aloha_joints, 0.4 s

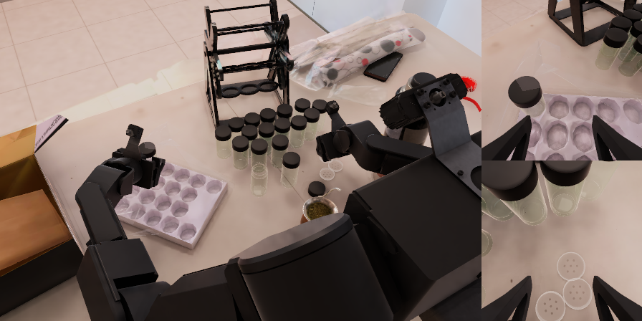R joints -18 29 45 -99 -32 -50 58, 440 -220 64, 56 -7 -83, -13 -99 -1, 59. L joints 33 -28 -15 60 31 -50 -31, 567 228 133, 56 -64 -53, -74 -67 1, 57. Camera -118 344 897, 58 -30 -76, -47 -88 0
[0.568, -0.491, -0.268, 1.040, 0.545, -0.872, -0.537, 0.57, -0.319, 0.511, 0.781, -1.723, -0.563, -0.871, 1.005, 0.59]

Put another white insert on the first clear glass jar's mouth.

[0.700, -0.490, -0.316, 0.837, 0.484, -0.924, -0.481, 0.58, -0.330, 0.484, 0.756, -1.655, -0.570, -0.884, 0.966, 0.60]
